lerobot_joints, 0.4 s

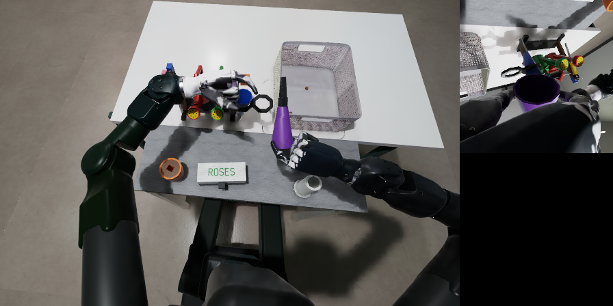R joints -70 -59 66 -28 -68 -7 -11, 400 -43 249, 65 57 -51, -45 82 34, 55, tips -15 71 175, -16 143 183, -23 96 122, -42 99 120, -60 102 115. L joints -65 38 -46 30 -68 -8 -52, 455 63 328, -67 -74 10, 74 -65 15, 51, tips -4 89 170, -7 155 180, 4 105 117, 24 109 118, 42 111 116. Camera 171 60 717, 36 6 -93, 13 -99 -1
{"right_j1.pos": -69.6, "right_j2.pos": -58.6, "right_j3.pos": 65.9, "right_j4.pos": -27.7, "right_j5.pos": -67.5, "right_j6.pos": -6.6, "right_j7.pos": -10.9, "right_grip.pos": 57, "right_thumb_x.pos": -15.0, "right_thumb_y.pos": 71.4, "right_thumb_z.pos": 175.1, "right_index_x.pos": -16.5, "right_index_y.pos": 143.3, "right_index_z.pos": 183.4, "right_middle_x.pos": -23.2, "right_middle_y.pos": 95.9, "right_middle_z.pos": 121.9, "right_ring_x.pos": -42.4, "right_ring_y.pos": 99.3, "right_ring_z.pos": 119.7, "right_little_x.pos": -60.4, "right_little_y.pos": 101.7, "right_little_z.pos": 115.0, "left_j1.pos": -64.7, "left_j2.pos": 37.7, "left_j3.pos": -46.2, "left_j4.pos": 30.5, "left_j5.pos": -68.3, "left_j6.pos": -7.7, "left_j7.pos": -52.0, "left_grip.pos": 54, "left_thumb_x.pos": -4.1, "left_thumb_y.pos": 89.1, "left_thumb_z.pos": 170.2, "left_index_x.pos": -6.6, "left_index_y.pos": 155.5, "left_index_z.pos": 180.1, "left_middle_x.pos": 4.4, "left_middle_y.pos": 104.6, "left_middle_z.pos": 116.5, "left_ring_x.pos": 24.0, "left_ring_y.pos": 109.0, "left_ring_z.pos": 117.6, "left_little_x.pos": 42.0, "left_little_y.pos": 111.2, "left_little_z.pos": 116.1}

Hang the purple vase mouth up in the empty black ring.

{"right_j1.pos": -74.0, "right_j2.pos": -55.6, "right_j3.pos": 65.3, "right_j4.pos": -20.4, "right_j5.pos": -47.5, "right_j6.pos": -7.6, "right_j7.pos": -6.5, "right_grip.pos": 7, "right_thumb_x.pos": -15.0, "right_thumb_y.pos": 71.4, "right_thumb_z.pos": 175.1, "right_index_x.pos": -16.5, "right_index_y.pos": 143.3, "right_index_z.pos": 183.4, "right_middle_x.pos": -23.2, "right_middle_y.pos": 95.9, "right_middle_z.pos": 121.9, "right_ring_x.pos": -42.4, "right_ring_y.pos": 99.3, "right_ring_z.pos": 119.7, "right_little_x.pos": -60.4, "right_little_y.pos": 101.7, "right_little_z.pos": 115.0, "left_j1.pos": -64.2, "left_j2.pos": 37.7, "left_j3.pos": -46.3, "left_j4.pos": 30.3, "left_j5.pos": -68.2, "left_j6.pos": -8.0, "left_j7.pos": -52.0, "left_grip.pos": 61, "left_thumb_x.pos": -4.1, "left_thumb_y.pos": 89.1, "left_thumb_z.pos": 170.2, "left_index_x.pos": -6.5, "left_index_y.pos": 155.3, "left_index_z.pos": 180.1, "left_middle_x.pos": 4.4, "left_middle_y.pos": 104.6, "left_middle_z.pos": 116.5, "left_ring_x.pos": 24.0, "left_ring_y.pos": 109.0, "left_ring_z.pos": 117.6, "left_little_x.pos": 42.0, "left_little_y.pos": 111.2, "left_little_z.pos": 116.1}
